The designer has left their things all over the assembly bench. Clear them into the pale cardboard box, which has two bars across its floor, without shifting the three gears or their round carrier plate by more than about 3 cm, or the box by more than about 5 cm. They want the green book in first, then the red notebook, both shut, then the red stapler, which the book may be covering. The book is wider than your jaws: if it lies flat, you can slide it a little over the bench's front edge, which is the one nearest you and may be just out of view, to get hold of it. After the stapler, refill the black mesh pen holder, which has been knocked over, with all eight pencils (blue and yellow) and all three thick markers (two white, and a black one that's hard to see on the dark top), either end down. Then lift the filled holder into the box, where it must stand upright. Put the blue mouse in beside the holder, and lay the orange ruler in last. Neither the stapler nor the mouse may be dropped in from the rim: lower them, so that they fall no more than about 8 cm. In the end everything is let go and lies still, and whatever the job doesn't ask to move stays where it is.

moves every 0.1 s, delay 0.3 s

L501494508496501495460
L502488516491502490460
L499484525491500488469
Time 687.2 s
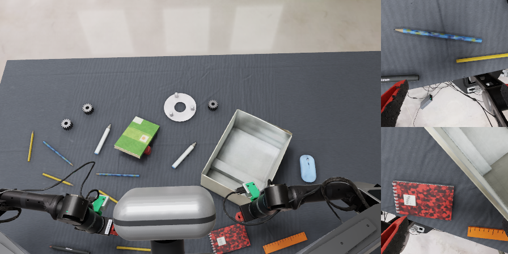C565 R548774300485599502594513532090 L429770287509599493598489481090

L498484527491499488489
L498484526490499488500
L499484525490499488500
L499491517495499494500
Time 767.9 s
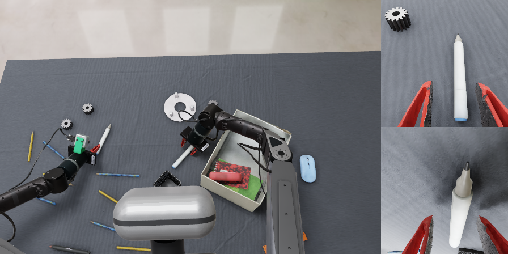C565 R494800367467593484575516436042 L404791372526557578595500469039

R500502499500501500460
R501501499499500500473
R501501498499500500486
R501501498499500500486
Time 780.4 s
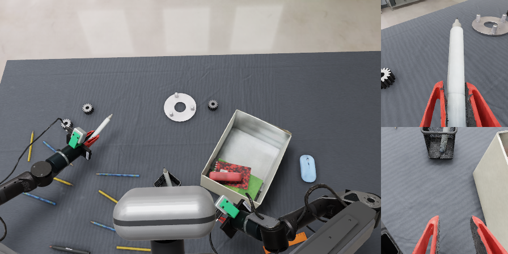C565 R522762301450576540562499579030 L410774374552540576580507441016

L495496502
L496498501
L498499501
hold
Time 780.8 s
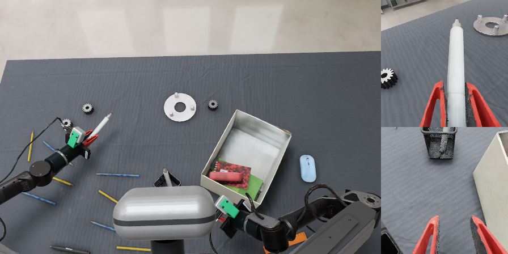C565 R522762301450576540562499579030 L409773375552539576581508441016

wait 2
L506497499501503500490
L521490498504508501490
L542480495507516501490
L564470488512525502490
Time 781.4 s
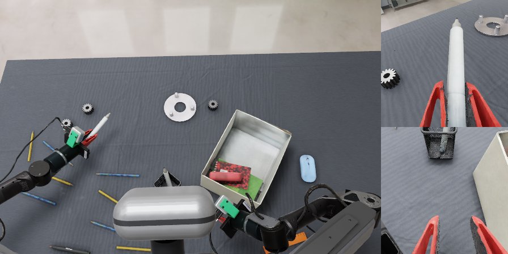C565 R522762301450576540562499579030 L409773375552539576580508441016

L585463480516533503490
L595458469520539505490
L597457457523543508490
L593460445527547511490
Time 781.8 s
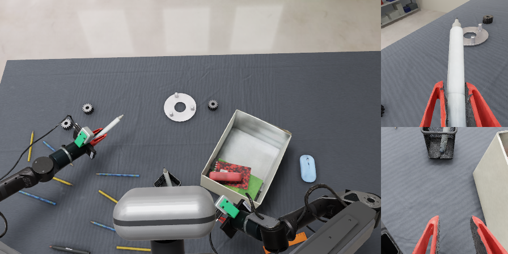C565 R522762301450576540562499579030 L424765372567534566564520425016

L584466437530549513490
L571475433532549515490
L557484434535548518490
L542492441537547520490
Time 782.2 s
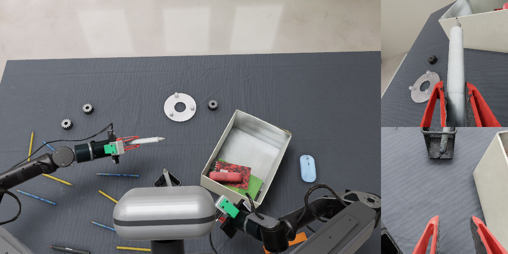C565 R522762301450576540562499579030 L458751355591531528507553415016

L529498453538545521490
L518502467539541522490
L511502481539536521490
L507499493538532520490
